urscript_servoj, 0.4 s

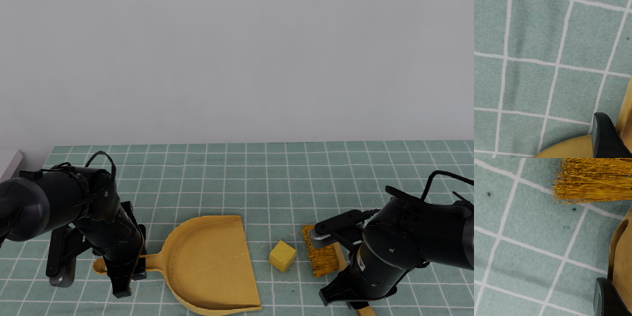R joints 38 102 -55 -5 44 22, 255 -117 37, 7 -3 -100, 35 -94 5, 23. L joints -12 96 -53 -2 44 -110, 297 236 59, 9 -6 -99, 98 18 7, 28. Camera 32 58 591, 69 3 -73, 1 -100 -2
servoj([0.6654, 1.7859, -0.9622, -0.0890, 0.7602, 0.3831]) # right
rq_move(197) # right
servoj([-0.2013, 1.6689, -0.9168, -0.0334, 0.7620, -1.9143]) # left
rq_move(183) # left

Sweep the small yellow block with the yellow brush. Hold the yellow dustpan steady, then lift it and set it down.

servoj([0.6664, 1.7849, -0.9622, -0.0906, 0.7602, 0.3843]) # right
rq_move(255) # right
servoj([-0.2062, 1.6751, -0.9196, -0.0225, 0.7679, -1.9088]) # left
rq_move(255) # left
